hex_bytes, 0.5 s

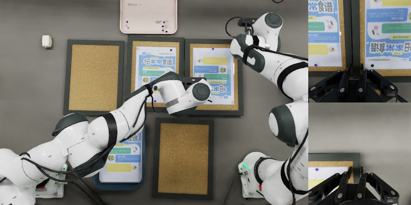R 454 1229 392, 0 100 0, 100 0 -2, 36. L 176 1229 119, 0 100 0, 100 0 -1, 35. Camera 1267, 0 100 9, 100 0 0

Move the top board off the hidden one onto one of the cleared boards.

8028047EC8008008009AF7FD8037EF8008008009C5
